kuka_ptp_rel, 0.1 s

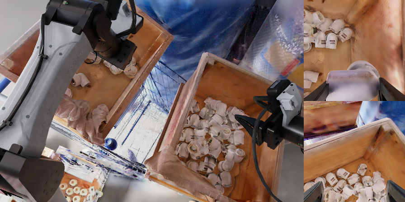R joints 59 79 63 -17 16 9, 253 -62 233, 64 55 -53, 66 -75 1, 69. L joints -19 109 115 -72 1 14, 416 254 229, 38 -15 -91, -53 -85 -8, 50. Camera 62 178 704, 42 -1 -91, -1 -100 1

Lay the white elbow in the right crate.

R: PTP_REL {A1 0.18, A2 -0.02, A3 -1.54, A4 2.81, A5 -0.14, A6 -0.67}
R: GRIP(68.1)
L: PTP_REL {A1 -1.32, A2 0.51, A3 1.44, A4 -1.34, A5 1.32, A6 -0.76}
L: GRIP(39.1)
